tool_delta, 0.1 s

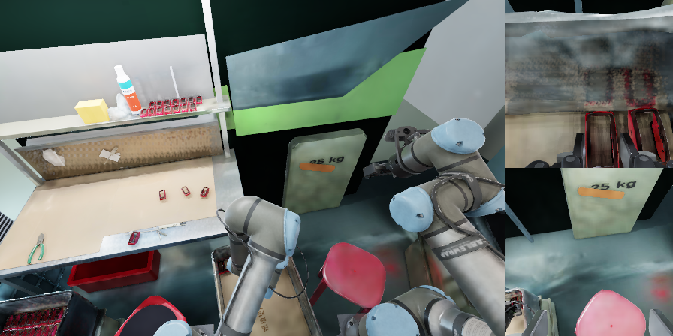R 403 561 514, -1 87 49, 100 -1 5, 88. L 46 1185 534, -12 87 48, 97 0 24, 35. Camera 987, -2 71 71, 100 3 0

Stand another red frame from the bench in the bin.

L522489448500499501501
